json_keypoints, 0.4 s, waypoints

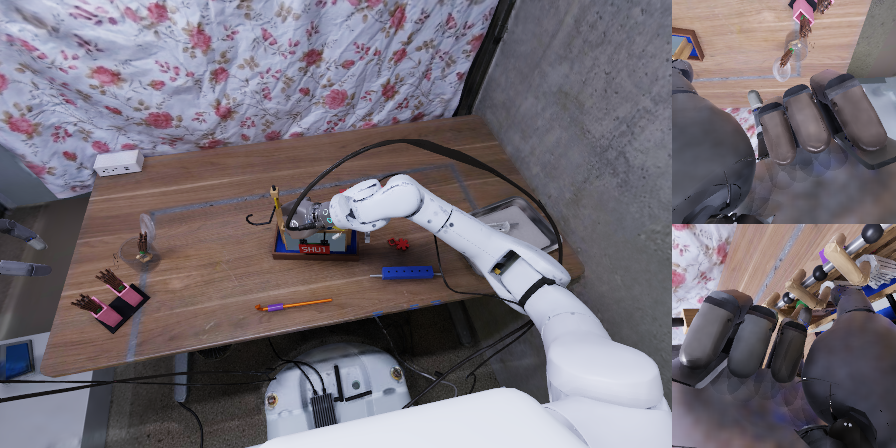R 556 22 150, 69 -15 -70, -22 -98 0, 27, tips -45 -137 236, -45 -175 240, -20 -140 138, -1 -141 133, 16 -150 128. L 360 444 424, -8 -37 -93, 81 52 -27, 60, tips -91 129 214, -93 203 219, -43 153 124, -25 150 119, -9 162 112. Camera 41 38 878, 56 -10 -83, -18 -98 0
{"right": {"points": [472.4, 40.4, 234.0, 560.8, 44.6, 149.7, 550.7, -0.9, 149.7], "thumb": [-45.2, -137.3, 236.0], "index": [-45.2, -175.3, 240.2], "middle": [-19.6, -139.9, 138.0], "ring": [-0.9, -141.4, 132.7], "little": [15.9, -149.6, 128.3]}, "left": {"points": [370.1, 487.8, 535.4, 392.7, 464.5, 413.2, 328.3, 423.3, 435.1], "thumb": [-91.2, 128.5, 213.9], "index": [-93.3, 203.3, 218.6], "middle": [-43.0, 152.8, 124.5], "ring": [-25.1, 150.2, 118.7], "little": [-8.7, 161.9, 111.6]}}

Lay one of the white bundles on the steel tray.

{"right": {"points": [473.5, 40.2, 233.4, 561.5, 43.3, 149.0, 552.0, 0.5, 148.8], "thumb": [-45.2, -137.2, 236.0], "index": [-45.2, -175.4, 240.3], "ring": [-0.8, -141.4, 132.8]}, "left": {"points": [370.3, 487.6, 535.5, 392.4, 464.3, 413.3, 328.5, 423.4, 435.0], "thumb": [-91.2, 128.4, 213.9], "index": [-93.6, 203.8, 218.6]}}
